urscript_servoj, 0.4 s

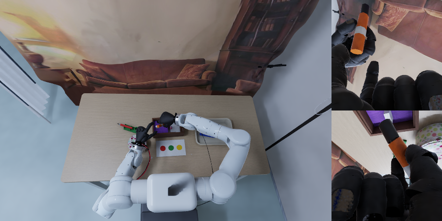R joints -10 -52 -13 -91 -23 -13 -1, 473 29 200, -31 45 -84, -73 -68 -9, 17, tips 11 -134 186, 8 -161 188, -5 -135 119, 4 -134 105, 26 -135 103. L joints 102 -60 -68 -104 49 -6 34, 437 87 233, 32 -94 -9, 83 24 50, 45, tips 7 125 196, 13 182 194, -2 143 106, 14 142 90, 39 133 86. Camera -103 27 1410, 50 -2 -87, -4 -100 0
servoj([-0.1672, -0.9044, -0.2286, -1.5807, -0.3963, -0.2239, -0.0241]) # right
rq_move(206) # right
set_thumb([0.011, -0.134, 0.186]) # right
set_index([0.008, -0.161, 0.188]) # right
set_middle([-0.005, -0.135, 0.119]) # right
set_ring([0.004, -0.134, 0.105]) # right
set_little([0.026, -0.135, 0.103]) # right
servoj([1.7724, -1.0547, -1.1890, -1.8072, 0.8583, -0.1066, 0.6014]) # left
rq_move(133) # left
set_thumb([0.007, 0.125, 0.196]) # left
set_index([0.013, 0.182, 0.194]) # left
set_middle([-0.002, 0.143, 0.106]) # left
set_ring([0.014, 0.142, 0.090]) # left
set_little([0.039, 0.133, 0.086]) # left

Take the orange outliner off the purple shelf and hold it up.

servoj([-0.1754, -0.8932, -0.2214, -1.5982, -0.3845, -0.2150, -0.0220]) # right
rq_move(235) # right
set_thumb([0.011, -0.134, 0.187]) # right
set_middle([-0.006, -0.136, 0.119]) # right
servoj([1.7726, -1.0678, -1.1835, -1.7847, 0.8592, -0.1257, 0.6300]) # left
rq_move(136) # left
